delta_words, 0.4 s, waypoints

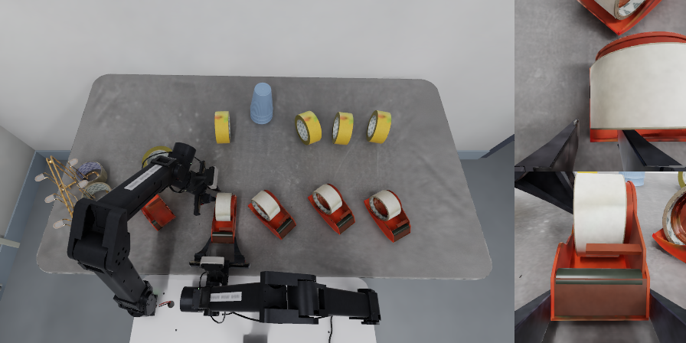R -93 881 178, 4 28 96, 100 -2 -4, 69. L -117 859 317, 57 82 -2, -4 0 -100, 28. Camera 907, 1 91 42, 100 -1 0

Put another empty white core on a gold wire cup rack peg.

R down 1 away 1 cw 1 close 14 L right 1 down 2 away 1 tipaway 0 close 1
